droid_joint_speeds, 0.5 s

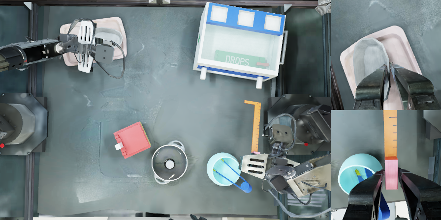R joints 33 -23 44 -4 71 135, -109 -288 129, 9 -1 -100, -16 -99 0, 18. L joints 45 6 44 -39 11 95, 261 178 34, 25 -46 -85, -92 16 -36, 2. Camera 1 -1 861, 6 -3 -100, 0 -100 3

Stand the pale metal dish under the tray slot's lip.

[0.00, 0.00, 0.00, 0.00, 0.00, 0.00, 1.00, -0.38, 0.05, -0.17, 1.04, 0.05, -1.36, 1.00]
